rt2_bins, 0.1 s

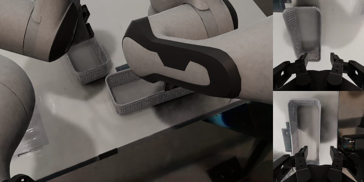R 622 -167 130, 5 1 -100, -100 -7 -5, 50. L 816 26 126, 41 2 -91, -16 99 -5, 50. Camera 144 43 859, 52 -16 -84, -29 -96 0

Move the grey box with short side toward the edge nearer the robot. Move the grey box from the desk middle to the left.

0 128 128 118 128 128 127 105 128 128 118 128 128 129 105
